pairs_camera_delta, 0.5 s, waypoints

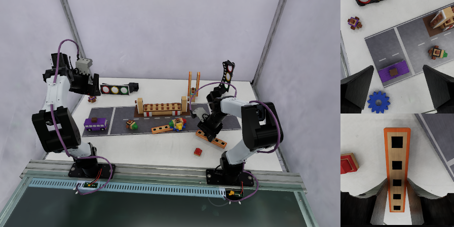R 201 118 1000, -24 57 79, 58 -57 59, 31. L -380 -107 962, 25 -6 97, 95 21 -23, 87. Camera 819, -1 -73 -69

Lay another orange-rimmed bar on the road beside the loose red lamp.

R: position x=-8 y=+0 z=-1 rotation rx=-0.1 ry=-3.1 rz=+0.0 grip=-31 | L: position x=+0 y=+0 z=+0 rotation rx=+0.0 ry=+0.0 rz=+0.1 grip=-1
